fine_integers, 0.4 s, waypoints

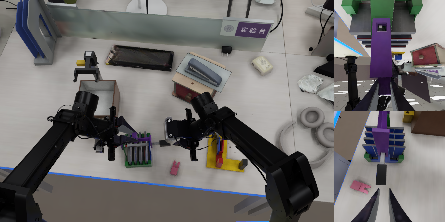R 323 -27 76, -3 62 -79, 100 4 0, 18. L 314 103 144, 2 -78 -63, 100 4 -2, 20. Camera 1 0 953, 44 0 -90, -1 -100 -1
32336,-2690,7576,-17920,-18732,-6191,1797,31368,10264,14420,16483,17304,-8058,2000

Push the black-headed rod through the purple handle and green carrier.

31944,-2657,7708,-17773,-18717,-6170,0,31369,10264,14420,16482,17304,-8058,0
